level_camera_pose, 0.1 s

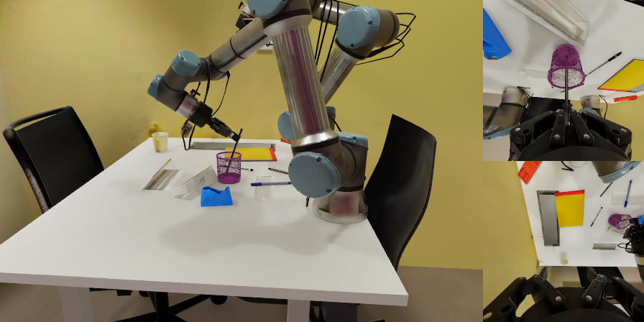R -50 31 1551, -48 88 5, -8 1 -100, 87. L -20 288 1200, 81 57 13, -16 0 99, 6. Camera 443, 0 30 96, 100 0 0
R488508638452588505492501400087 L495572550581557513484500599006

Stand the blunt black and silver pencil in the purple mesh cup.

L489566551581557514483500599034
